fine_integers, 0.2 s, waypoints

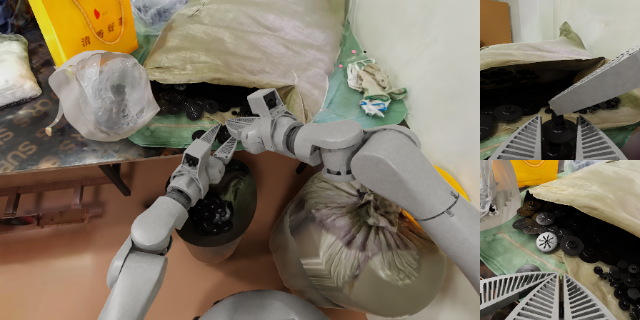R 737 91 72, 64 43 -63, 55 -83 -1, 2. L 731 98 44, 84 -50 -22, -51 -86 1, 43. Camera 340 158 601, 47 -14 -87, -10 -99 10
73713,9103,7246,-25176,-7529,-11888,224,73128,9800,4361,21428,-5715,17134,4309

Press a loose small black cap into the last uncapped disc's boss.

73498,9023,6354,-25239,-7614,-11869,392,73120,9797,4332,21420,-5709,17145,3261
